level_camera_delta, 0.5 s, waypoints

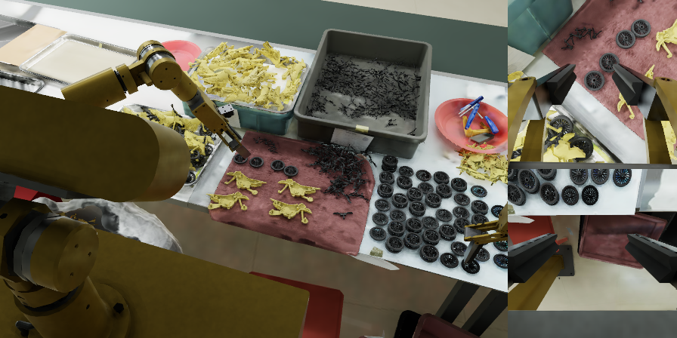R 467 761 450, 1 100 2, 95 0 -32, 91. L -36 827 866, 47 86 18, 37 -1 -93, 53. Camera 881, 0 73 69, 100 0 0

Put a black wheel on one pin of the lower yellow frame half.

R500500500500500500500 L499535499500500500501
